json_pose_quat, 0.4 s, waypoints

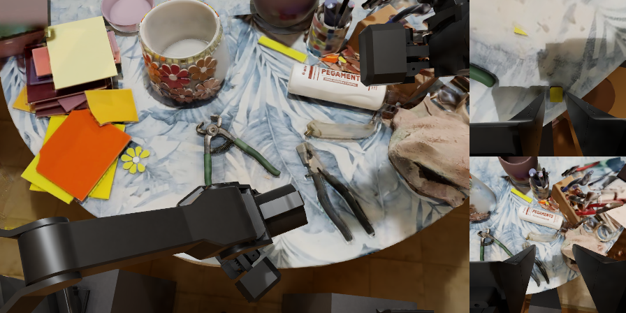R 343 -220 265, 39 4 -92, 16 -99 3, 50. L 123 1 12, -1 0 -100, -70 -72 0, 25. Camera 50 -20 678, 34 4 -94, 10 -99 0
{"right": {"position": [0.343, -0.220, 0.265], "rotation": [0.002, -0.977, -0.083, -0.198], "gripper": 0.050}, "left": {"position": [0.123, 0.001, 0.012], "rotation": [0.000, -0.927, 0.376, 0.004], "gripper": 0.025}}

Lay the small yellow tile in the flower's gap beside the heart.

{"right": {"position": [0.343, -0.220, 0.266]}, "left": {"position": [0.123, 0.001, 0.014], "rotation": [0.000, -0.929, 0.370, 0.005], "gripper": 0.007}}
